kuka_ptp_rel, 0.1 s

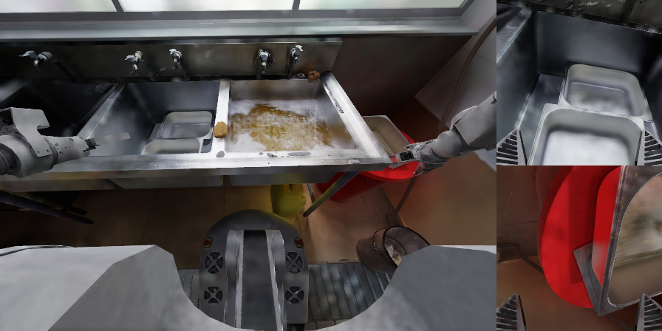R joints 67 -30 150 -95 58 -7 -17, 444 -723 -118, 36 -50 -79, 93 8 37, 119. L joints 97 38 -70 -132 -82 66 3, 410 505 64, 79 -3 -61, 9 -98 16, 119. Base. Head 0 57. Camera 44 25 449, 55 0 -83, 0 -100 0

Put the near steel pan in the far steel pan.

SET_base({forward 4.5, left 1.9, turn_left -0.09})
